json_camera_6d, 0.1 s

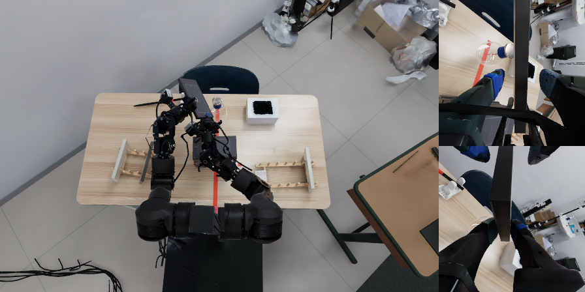R -57 -125 1051, -11 -84 53, 66 -46 -60, 13. L -110 -173 1026, 40 -48 78, 65 -45 -62, 44. Camera 1210, -1 -33 -94
{"right": {"position": [-0.057, -0.125, 1.051], "rotation": [-0.746, -0.280, -0.604, 0.657, -0.460, -0.598], "gripper": 0.013}, "left": {"position": [-0.110, -0.173, 1.026], "rotation": [-0.648, -0.751, -0.131, 0.646, -0.450, -0.617], "gripper": 0.044}}

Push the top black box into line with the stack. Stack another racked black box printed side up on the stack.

{"right": {"position": [-0.057, -0.125, 1.051], "rotation": [-0.746, -0.280, -0.604, 0.657, -0.460, -0.598], "gripper": 0.000}, "left": {"position": [-0.118, -0.172, 1.015], "rotation": [-0.647, -0.751, -0.129, 0.647, -0.451, -0.615], "gripper": 0.045}}
